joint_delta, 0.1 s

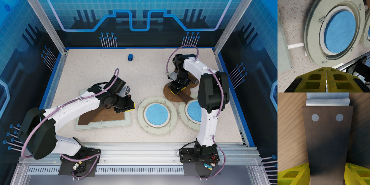R joints 9 122 96 -72 1 -26, 365 -239 42, -14 -3 -99, 59 -80 -6, 39. L joints -35 83 56 -35 27 -50, 213 39 119, 3 -60 -80, 8 -79 61, 0. Camera -108 4 844, 50 0 -87, 0 -100 0

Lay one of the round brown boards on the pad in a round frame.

R544413464472494601461
